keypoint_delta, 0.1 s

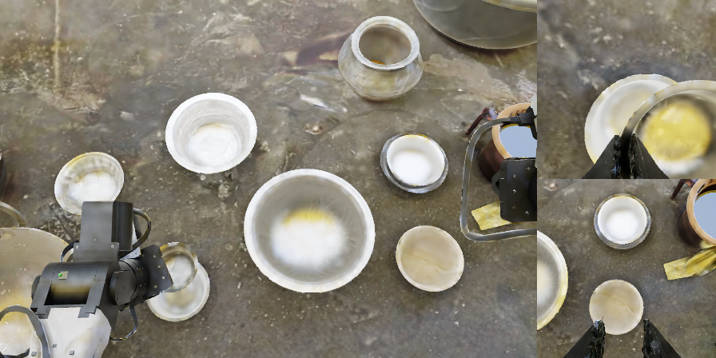R 297 517 232, -2 87 49, 100 1 4, 26. L -187 724 162, 6 96 27, 91 -16 38, 8. Camera 825, 0 91 42, 100 0 0

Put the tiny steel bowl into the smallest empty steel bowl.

R500500500495500500504500500 L498506489502495509516495516
